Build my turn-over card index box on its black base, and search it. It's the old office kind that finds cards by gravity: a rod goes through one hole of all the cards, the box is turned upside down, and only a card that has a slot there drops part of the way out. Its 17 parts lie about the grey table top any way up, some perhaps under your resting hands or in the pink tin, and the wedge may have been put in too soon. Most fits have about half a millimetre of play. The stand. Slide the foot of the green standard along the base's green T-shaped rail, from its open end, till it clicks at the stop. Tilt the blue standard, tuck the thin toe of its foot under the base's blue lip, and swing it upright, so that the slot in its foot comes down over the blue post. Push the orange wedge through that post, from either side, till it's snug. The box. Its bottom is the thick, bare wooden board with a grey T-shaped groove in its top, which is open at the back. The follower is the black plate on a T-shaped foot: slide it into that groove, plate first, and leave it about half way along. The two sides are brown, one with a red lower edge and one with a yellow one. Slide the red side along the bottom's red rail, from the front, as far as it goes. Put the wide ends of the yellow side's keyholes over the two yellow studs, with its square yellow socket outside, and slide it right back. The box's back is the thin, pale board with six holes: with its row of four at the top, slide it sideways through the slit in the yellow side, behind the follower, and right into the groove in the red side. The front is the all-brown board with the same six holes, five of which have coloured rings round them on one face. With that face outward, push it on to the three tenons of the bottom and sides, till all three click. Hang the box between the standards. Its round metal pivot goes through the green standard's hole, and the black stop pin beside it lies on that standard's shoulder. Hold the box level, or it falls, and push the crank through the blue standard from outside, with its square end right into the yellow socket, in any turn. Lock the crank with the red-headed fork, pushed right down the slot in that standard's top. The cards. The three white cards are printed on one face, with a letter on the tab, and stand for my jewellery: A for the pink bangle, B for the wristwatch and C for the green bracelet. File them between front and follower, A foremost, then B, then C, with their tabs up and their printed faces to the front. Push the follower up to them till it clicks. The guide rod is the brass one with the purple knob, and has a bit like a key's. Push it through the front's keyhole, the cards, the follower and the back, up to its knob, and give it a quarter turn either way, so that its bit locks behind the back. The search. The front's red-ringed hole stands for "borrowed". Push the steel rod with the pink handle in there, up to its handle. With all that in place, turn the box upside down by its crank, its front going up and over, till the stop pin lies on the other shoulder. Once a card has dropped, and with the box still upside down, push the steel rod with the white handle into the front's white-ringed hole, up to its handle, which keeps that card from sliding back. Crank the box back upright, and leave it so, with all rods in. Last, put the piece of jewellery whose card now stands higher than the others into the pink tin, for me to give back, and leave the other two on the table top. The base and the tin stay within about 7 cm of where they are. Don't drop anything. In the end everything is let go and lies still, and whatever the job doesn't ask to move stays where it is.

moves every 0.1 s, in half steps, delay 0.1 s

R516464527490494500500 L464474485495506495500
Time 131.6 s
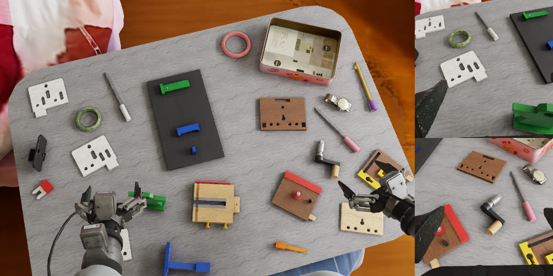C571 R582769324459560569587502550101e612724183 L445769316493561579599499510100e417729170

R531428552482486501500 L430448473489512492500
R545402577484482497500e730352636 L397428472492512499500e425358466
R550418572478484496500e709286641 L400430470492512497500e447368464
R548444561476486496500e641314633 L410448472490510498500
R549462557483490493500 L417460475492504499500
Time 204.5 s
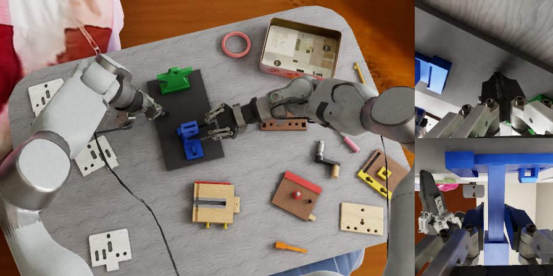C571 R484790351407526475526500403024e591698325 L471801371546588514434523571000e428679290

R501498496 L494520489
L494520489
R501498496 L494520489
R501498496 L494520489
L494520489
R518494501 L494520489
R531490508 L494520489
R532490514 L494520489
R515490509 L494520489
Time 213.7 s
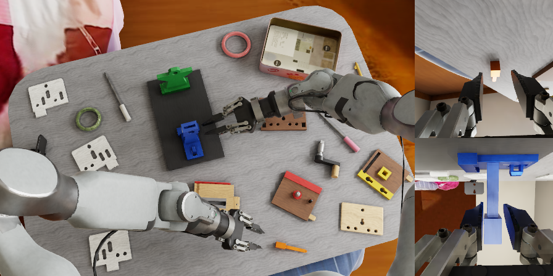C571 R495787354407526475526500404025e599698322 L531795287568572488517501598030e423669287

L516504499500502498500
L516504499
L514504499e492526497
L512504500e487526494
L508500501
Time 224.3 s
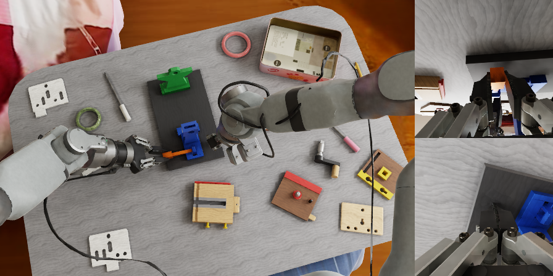C571 R501802350476596514416487448000e583668328 L473798341568571519473500596014e404674271

R512512492 L517500505
R512512492 L511498504
R512512492 L504498503
R512512492
R512512492
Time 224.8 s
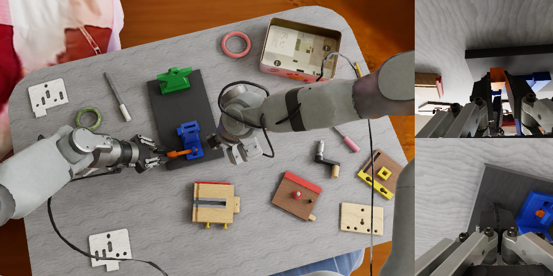C571 R501802350476596514416487448000e583668328 L476798341568571519472500596014e405674272

R512512492
R512512492
R512512492
R512512492
R512512492
R512512492
R512512492
R512512492
R512512492
R512512492 L509500504
R512512492 L519500505
R512512492 L517500505
R512512492 L515500505
R512512492 L515500505
R512512492 L517500505
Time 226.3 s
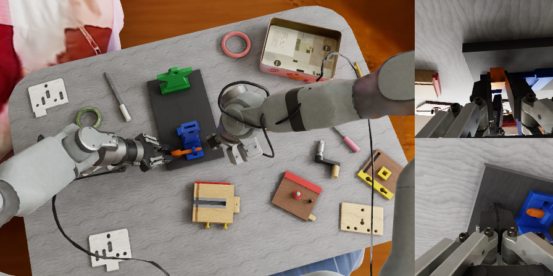C571 R501802350476596514416487448000e583668328 L479798342567571519472500596014e406674274

R512512492 L511500504
R512512492 L511500504
R512512492 L511500504
R512512492 L511500504
R512512492 L513500504
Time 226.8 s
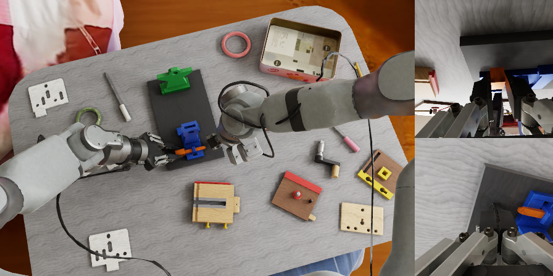C571 R501802350476596514416487448000e583668328 L481799343567571519472500596014e407674275

R512512492 L513500504
R512512492 L511498504
R512512492 L509498504
R512512492 L509498504
R512512492 L509498504
R512512492 L509498504
R512512492 L509498504
R512512492 L509498504
R512512492 L509498504
R512512492 L509498504
R512512492 L509498504
R512512492 L509498504
R512512492 L509498504
R512512492 L506500503500500500514
R512512492 L500500502500500500512
R512512492 L500500500500500500509
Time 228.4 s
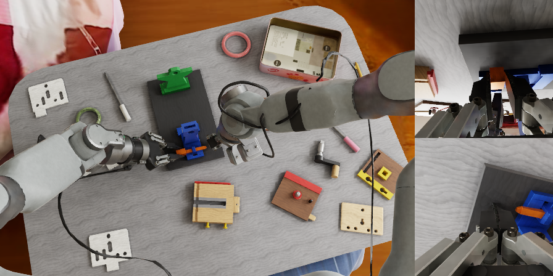C571 R501802350476596514416487448000e583668328 L482799343567572519472500596015e408674275

R512512492 L496502497
R512512492 L485488493
R512512492 L473476489
R512512492 L468468488
R512512492 L468468486
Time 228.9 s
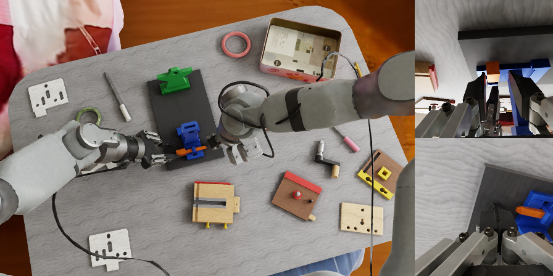C571 R501802350476596514416487448000e583668328 L479795343567571520471500596024e406672273

R512512492 L482482489
R512512492 L493496493
R512512492 L501504492
R512512492 L499504494
R512512492 L499504494
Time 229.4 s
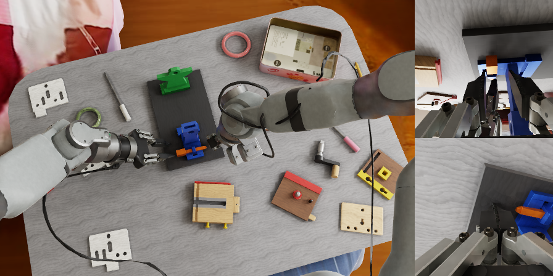C571 R501802350476596514416487448000e583668328 L475791342567571520471500596024e404669270

R512512492 L499504494
R512512492 L499504494
R512512492 L501504496
R512512492 L501502496
R512512492
R512512492
R512512492
R512512492
R512512492
R512512492
R507504495 L470494497495488503500
R502496498 L440488495491476506500
R502494500 L443484500495478507500
R504476503 L447484499495480505500
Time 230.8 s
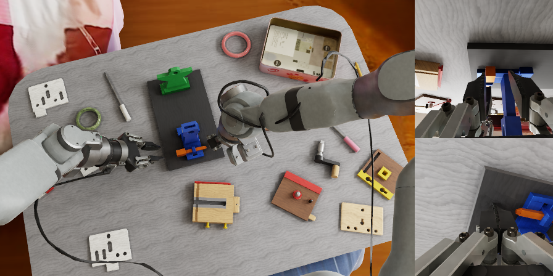C571 R501802349477597513416487448000e584667328 L468791341562575523462503593024e401667266

R506458501 L440484493491474506500
R506460499 L443486498493478507500
R516454499 L450482497495480505500
R533444498 L438482497493474507500e490466474
R530448501 L444486496493478507500e495470481
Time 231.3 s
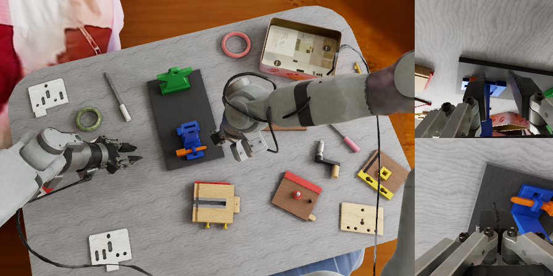C571 R503794349477597513416487448000e587662327 L455788340554579529446506584024e397662259

R535454500 L447486499495482507500
R545450500 L441486498493478507500
R546450504 L441486498493478507500
R546450502 L443486498493478507500
R551450501 L440486497493476507500
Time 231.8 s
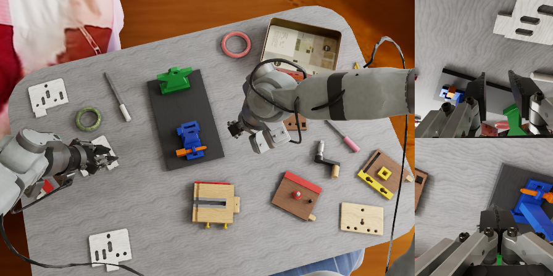C571 R514780350477597513416487448000e600653321 L438785338541585533428508569024e394656252

R550452505 L441486498495478507500
R552456503 L443486498495478507500
R559460502 L440488495493476507500e500480488
R554464504e541470463 L441488498493478507500e503480492
R552474503e535472466 L436488497492476509500
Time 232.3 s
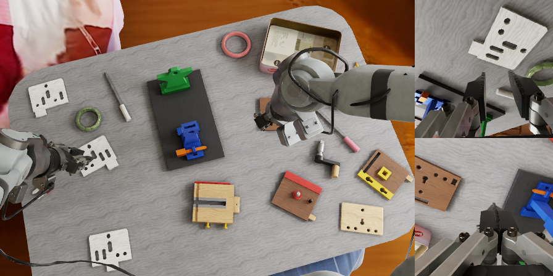C571 R528769350477597513416487448000e614647312 L423783336529590534415508552024e393652247

R558480504 L427488499492472509500
R548488502 L441490500495478507500
R520494500 L439490499495478507500
R504498499e486474498 L432490496490474508500e511480508
Re478468500 L437492499493478507500e514476515
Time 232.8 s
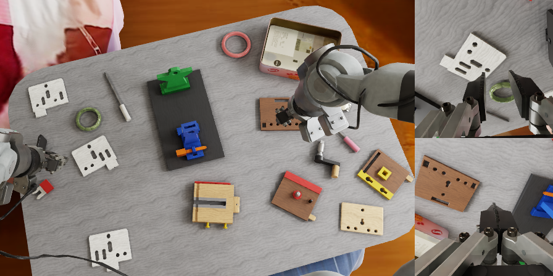C571 R537765351477596513416487448000e621644306 L408782334516594531405506531024e393650244

R504498501 L443492502495484507500
L445496498495482507500
L453494500495482507500
Re480476500 L464494500497486506500e519478522
Re474470499 L475494504499492504500e522476524
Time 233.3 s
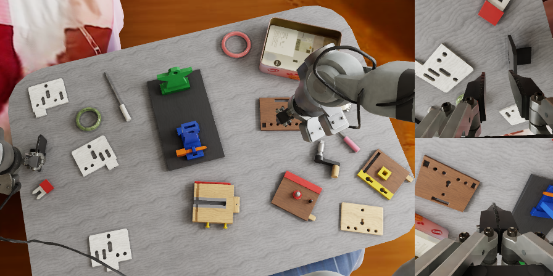C571 R538765351478597513416487448000e618640306 L396781333506596528401502516024e395647246

R504500501 L477502502497496504500
R504502499 L483508503498496502500
L487512504
Re480478500 L489512502500496502500e514494525
Re474474499 L491510505e518490526
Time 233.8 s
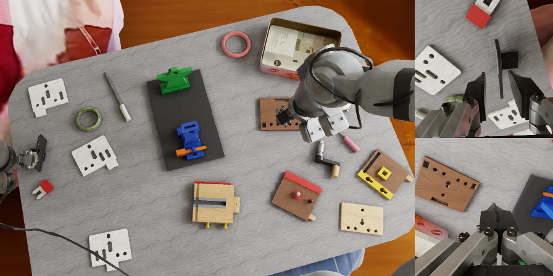C571 R538765351478597513416487448000e615636306 L391782333503596526401500511024e397645251

R504500501 L488508500498496502500
L487506504
L491506503
Re486486500 L498504502e510496514
Re486486500 Le510494512
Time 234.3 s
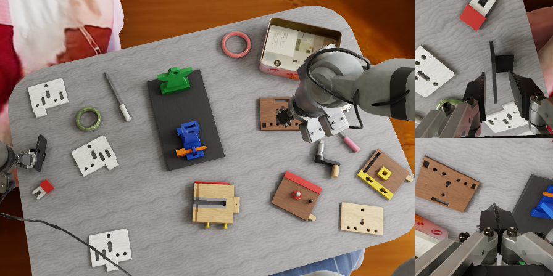C571 R538765351477597513416487448000e612633306 L389784334502597526400500508024e400645255

hold
L499496504
L499496504
L499496504
L499498504
L499498504
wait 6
L501516504500498502500
L503530509
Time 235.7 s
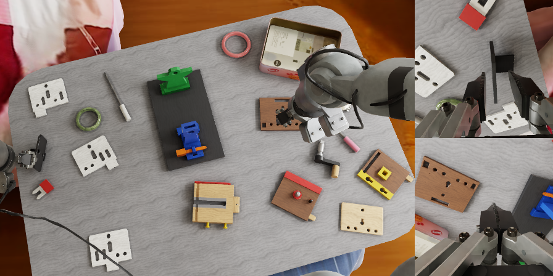C571 R538765351477597513416487448000e610631306 L389785334502597526400499508024e401644257

L505532505
L501526504
L499522504
L499520504
L500518502e511508518
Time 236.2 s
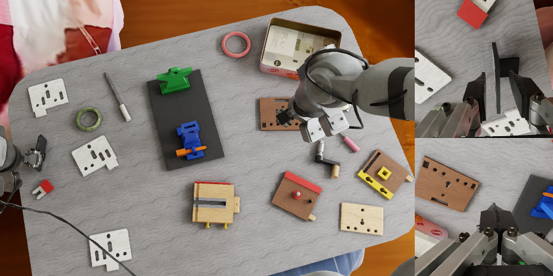C571 R538765351477597513416487448000e610631306 L390791336501597526400499508024e402648260

L499514504e511506518
L496516499
L496518499
L500514500
L502506500
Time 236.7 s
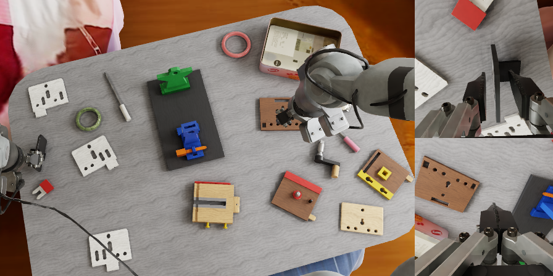C571 R538765351477597513416487448000e610631306 L390795337501597526400499508024e403650263

hold
hold
hold
L500502498500500500476
L500502498500500500476
L500502498500500500486
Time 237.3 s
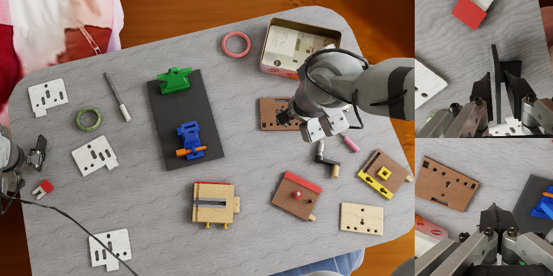C571 R538765351477597513416487448000e610631306 L390795337501597526400499508010e403651264

hold
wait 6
R486504475495510503500 L500484498
R471510448490518508500 L500468498
R470512442490514508500 L499460504
R472520442490516508500 L520460500
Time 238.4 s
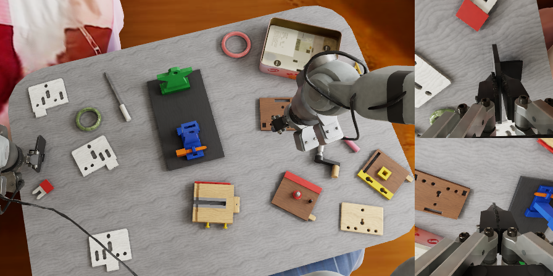C571 R534766345475596511412482456000e610632306 L390792336501597526400499507005e403648262

R470528442490520510500 L544464490
R474528443488516508500 L551468489
R477530447488514508500 L557480486e514466499
R476532453490516508500 L566490483e518472503
R477536449490518508500 L573496478500500500496
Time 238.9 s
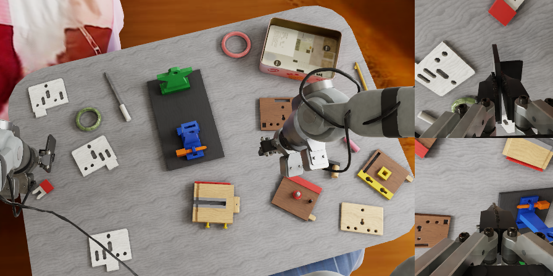C571 R527772332468594508408471473000e611636309 L401786333501597526400499507005e405641260

R484524465493510505500 L549498486
R484526463493510507500 L553496489
R478532464492516509500 L559494486
R479542447488516508500 L576496483
R484528465493510507500 L551496489
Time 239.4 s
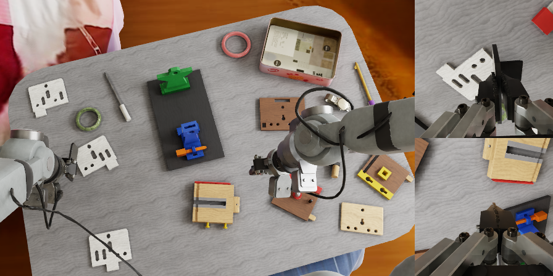C571 R522780323462592507408463488000e610643313 L416786328500597526400498506005e407638260

R486528465493510507500 L551496489500500498496
R480534464492516509500 L559496488
R478542451488518508500 L576496483
R486528465491510505500 L551496489
R488524474495506505500 L551498489
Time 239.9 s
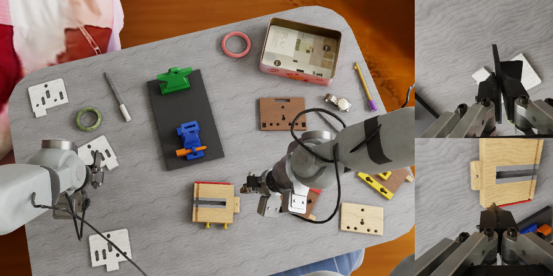C571 R517788315457590506410457502000e610651316 L429786324500597526400499505005e409636262

R483526481495510505500e500540512 L559498486
R485534471493510505500 L577498479
R489522484495506503500 L551500485e521494520
R491524492 L551502485500500500496e523496520
R485526503 L560502484
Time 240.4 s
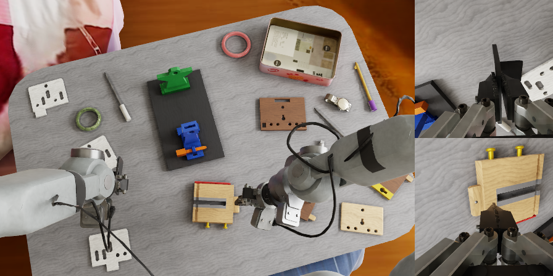C571 R514794309454589505412454511000e609660319 L444786320500596526400499505005e413635266

R486532501 L577502477
R491522503 L551500485
R498514500 L551500485
R502512500 L560502484500498500496
R502512500 L577502479
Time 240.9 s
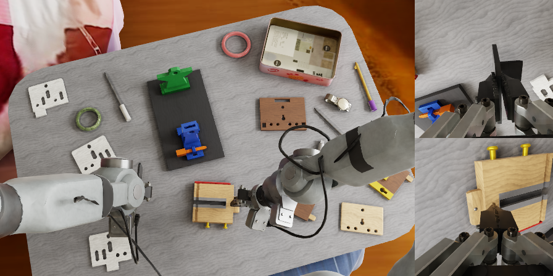C571 R512799309454589505412454511000e605664322 L456787316499596526400498504005e418636271

R504510501 L551502485
R506508501 L551502485
R511510498 L560502482
R514512499 L573502478
R515514497 L551500485
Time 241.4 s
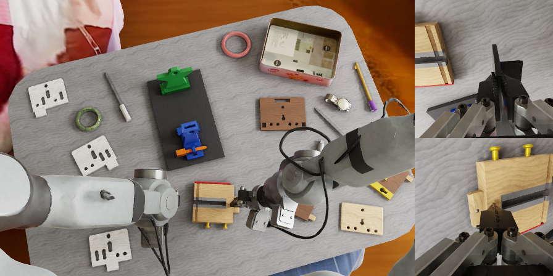C571 R512800309453588505413453510000e605665322 L473787311500596526400499504005e425639278

R515512497 L543504489e496528513
R514512499 L538506492e492536513
R514512499 L540506491501498496496
R515512497 L532504493
R515512497 L519504495
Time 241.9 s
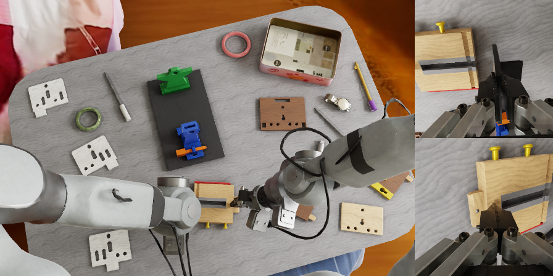C571 R512800309452588505413452510000e606665322 L482788309500596527400499503005e426644282

R514512499 L513508498e489528504
R514512499 L508510501e483534503
R515512497 L510512500
R515512497 L509510504
R514512499 L507510505
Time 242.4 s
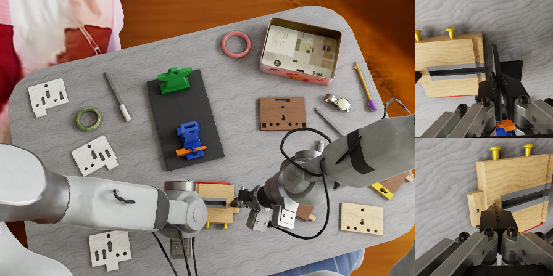C571 R512800309452588505413452510000e606665322 L485791307500597526400500503005e425650284

R514512499 L507510505e489528502
R515512497 L505508505e484530499
R514512499 L506504503
R514512499 L503500505
R515512497 L501498504
